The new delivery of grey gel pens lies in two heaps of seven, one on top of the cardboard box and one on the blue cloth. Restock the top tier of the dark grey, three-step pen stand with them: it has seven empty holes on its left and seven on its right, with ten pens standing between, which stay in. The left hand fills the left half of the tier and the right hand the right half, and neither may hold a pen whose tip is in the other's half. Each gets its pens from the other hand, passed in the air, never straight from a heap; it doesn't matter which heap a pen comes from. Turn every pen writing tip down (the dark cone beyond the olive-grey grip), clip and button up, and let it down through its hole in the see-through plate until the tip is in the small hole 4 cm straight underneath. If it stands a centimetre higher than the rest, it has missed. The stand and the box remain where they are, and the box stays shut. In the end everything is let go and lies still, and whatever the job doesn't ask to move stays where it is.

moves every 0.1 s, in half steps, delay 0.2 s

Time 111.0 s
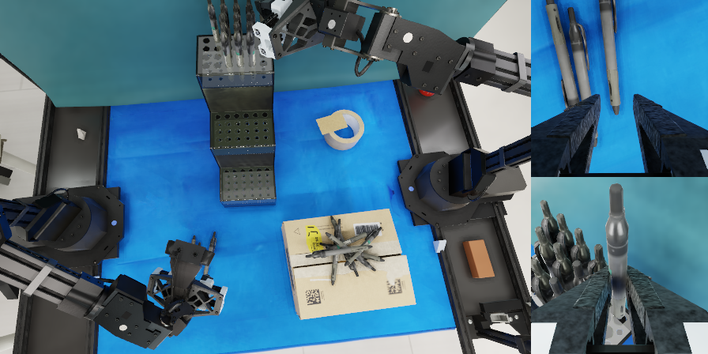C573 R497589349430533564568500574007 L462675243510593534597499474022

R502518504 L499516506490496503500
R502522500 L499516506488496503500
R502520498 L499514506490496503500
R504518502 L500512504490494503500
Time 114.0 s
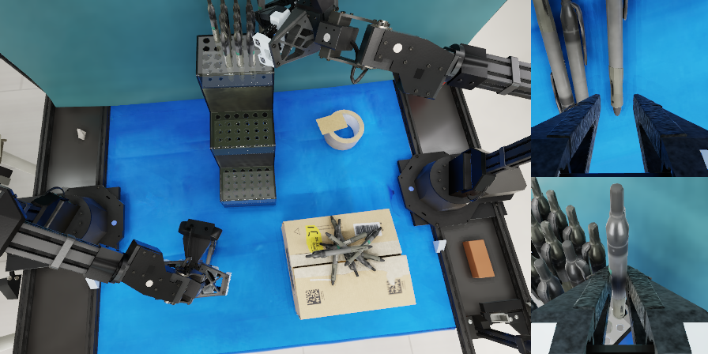C573 R496595349430533563567502574007 L461686243502600505598499482022

R502514498 L498512502494498501500
R502514500 L496514502
R502510498 L498510500
R500514498 L498510500
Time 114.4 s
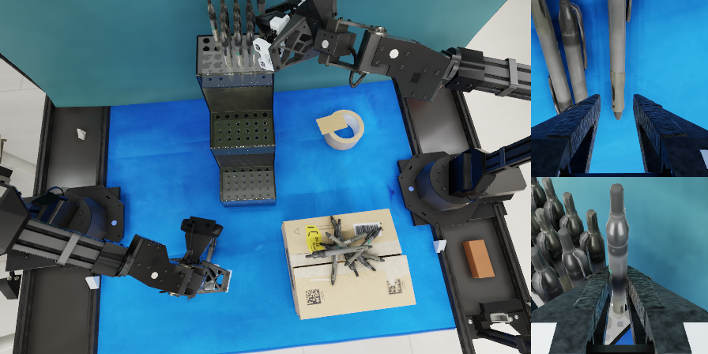C573 R496598349430533563567502574007 L461689243501600500599499483022

R502514498 L498510500
R502512500 L498510500
R500512498 L500512500
R500516498 L500514498
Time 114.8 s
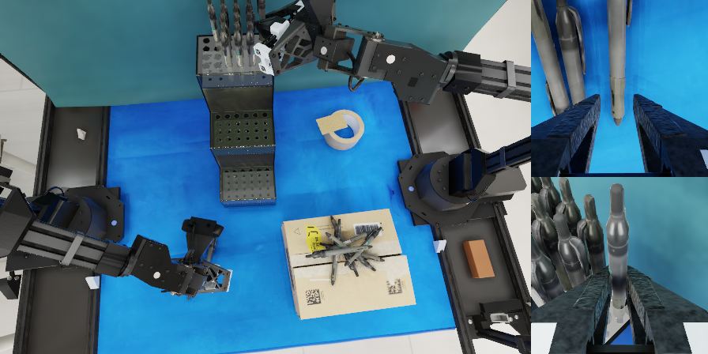C573 R496600349430533563567502574007 L461690243501600500599499483022

R500514498 L500514500
R500512498 L500508500
R500514498 L498504500
R502516500
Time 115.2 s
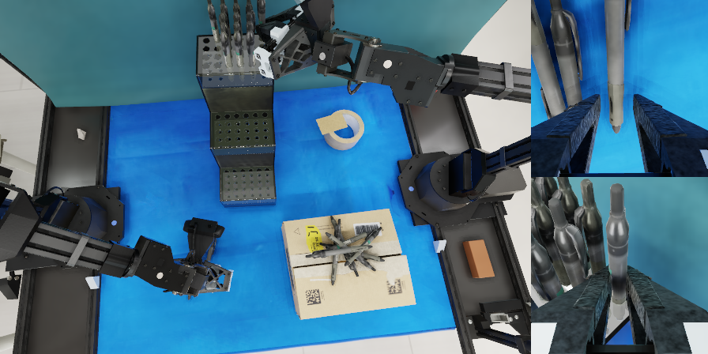C573 R496602349430533563567502574007 L462693243501600500599499483022

R500508500
R500504498
hold
hold
